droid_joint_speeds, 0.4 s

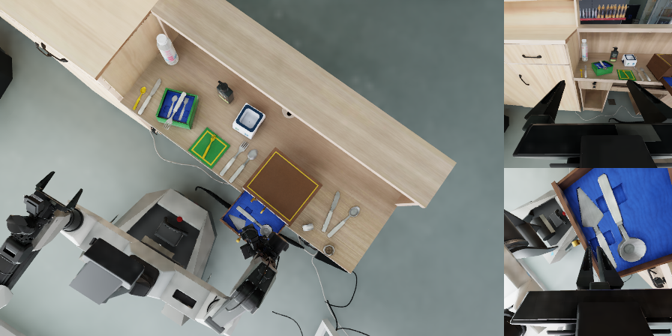R joints -6 115 -34 -5 29 -60, 266 -285 68, 16 46 -87, 82 -55 -14, 9. L joints -1 0 -1 -1 0 1, 126 327 284, 100 0 -9, 0 -100 -1, 105. Camera 355 -239 1499, 10 6 -99, 51 -86 0

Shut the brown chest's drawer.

[1.01, -0.24, 0.66, -0.93, -1.28, 2.51, 1.00, 0.00, 0.00, 0.00, 0.00, 0.00, 0.00, 0.00]
